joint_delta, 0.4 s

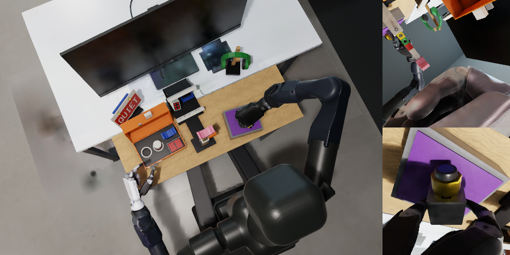R joints -93 -54 132 -5 -59 -11 -42, 360 -180 76, 29 11 -95, -36 93 0, 45, tips 17 86 173, 17 147 187, 0 92 117, -19 97 120, -36 104 117. L joints 12 33 13 -19 -11 -20 -2, 330 286 219, 47 -88 9, 74 44 51, 42, tips -4 88 165, -3 148 176, 10 97 113, 24 100 112, 41 104 109. Camera 177 167 1456, 18 -8 -98, -44 -90 0

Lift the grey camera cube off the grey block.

R494497501495502498501455m500500500 L482503494495516504495515t500500500i500502500l500500500
